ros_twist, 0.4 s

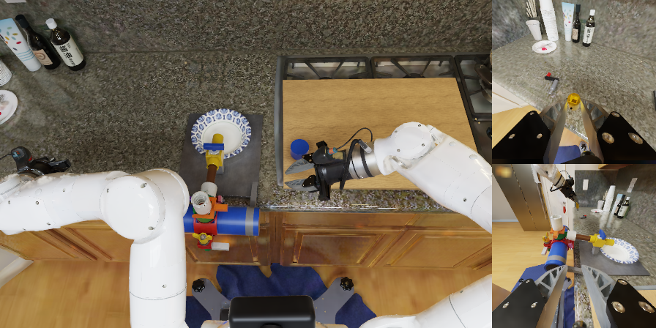R 406 -53 203, 6 86 -50, 100 -6 1, 23. L 478 581 181, 68 28 -67, 42 -91 4, 22. Camera -12 0 1031, 49 6 -87, 0 -100 -7

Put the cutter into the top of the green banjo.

right_twist: {linear: {x: 0.000, y: -0.003, z: 0.000}, angular: {x: 0.00, y: 0.00, z: 0.00}}
right_gripper: {position: 0.023}
left_twist: {linear: {x: -0.035, y: -0.062, z: 0.087}, angular: {x: -0.03, y: -0.05, z: -0.05}}
left_gripper: {position: 0.000}
